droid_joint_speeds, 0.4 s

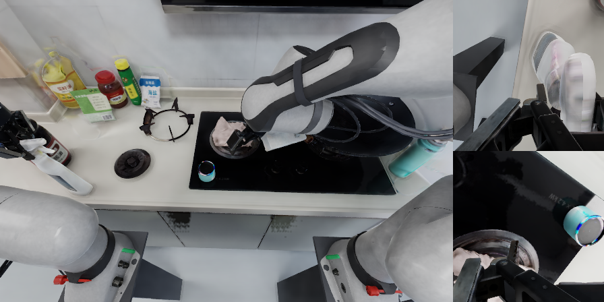R joints 42 -12 2 -156 36 154 -19, 301 -36 145, -2 34 -94, -53 80 30, 87. L joints -9 -64 45 -161 40 102 84, 221 551 231, -1 0 -100, 98 20 -1, 40. Camera -102 -3 687, 59 3 -81, 3 -100 -1

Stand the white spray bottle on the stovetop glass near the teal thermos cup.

[0.00, 0.00, 0.00, 0.00, 0.00, 0.00, 0.00, 0.00, -0.01, -0.01, -0.03, 0.03, -0.03, -0.04, 0.00, 1.00]
